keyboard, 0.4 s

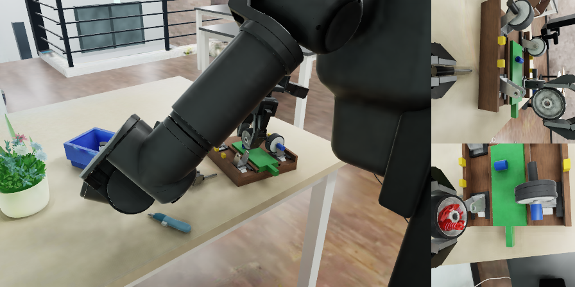R 84 422 816, -25 96 -11, 43 1 -90, 56. L -54 530 801, 77 43 48, 53 0 -85, 15. Camera 551, 0 47 88, 100 0 0

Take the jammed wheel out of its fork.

R> d10 r13 w13 x41 L> r1 s1 z18
